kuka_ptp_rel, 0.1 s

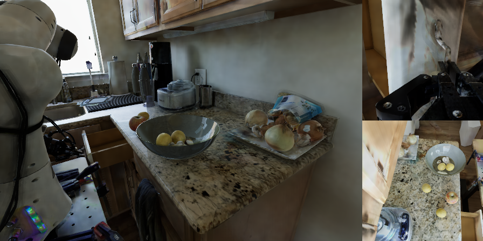R joints 64 58 34 -114 -93 97 75, 113 490 -121, 81 -3 -58, -58 1 -82, 11. Camera 112 -474 348, 52 77 -36, 82 -57 -3

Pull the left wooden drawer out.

PTP_REL {A1 1.40, A2 0.58, A3 0.38, A4 0.94, A5 0.95, A6 -0.75, A7 0.26}
GRIP(0.1)
